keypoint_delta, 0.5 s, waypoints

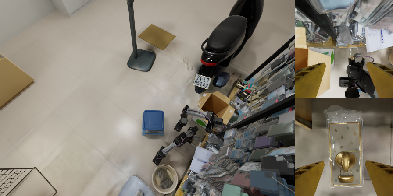R 554 1849 296, 34 91 -25, -56 -1 -83, 94. L 665 1489 345, 36 89 -26, -59 0 -81, 94. Camera 1801, 0 91 42, 100 0 0

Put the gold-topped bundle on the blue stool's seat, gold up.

R514541485495503504498502502
